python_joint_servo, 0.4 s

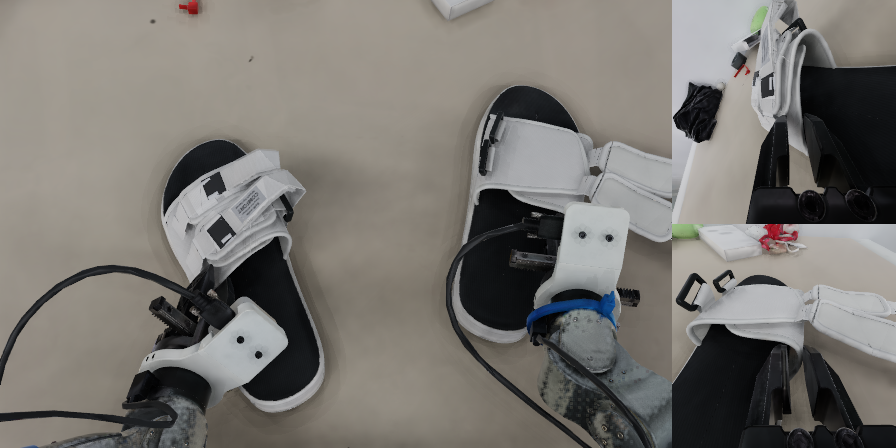R joints -24 -40 22 -9 57 24 -48, 376 -208 34, 89 -25 -38, -25 -97 7, 13. L joints -66 64 -95 -23 -50 17 51, 343 108 45, 92 -21 -33, -39 -60 -70, 12. Camera 83 28 661, 45 -4 -89, -8 -100 0
right.servo_j([-0.424, -0.691, 0.391, -0.149, 0.986, 0.415, -0.834])
right.gripper.move(0.013)
left.servo_j([-1.156, 1.123, -1.663, -0.401, -0.878, 0.296, 0.893])
left.gripper.move(0.012)

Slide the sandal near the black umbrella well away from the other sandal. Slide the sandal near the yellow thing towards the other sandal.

right.servo_j([-0.432, -0.693, 0.390, -0.145, 0.992, 0.427, -0.844])
right.gripper.move(0.000)
left.servo_j([-1.153, 1.121, -1.665, -0.393, -0.880, 0.290, 0.885])
left.gripper.move(0.000)
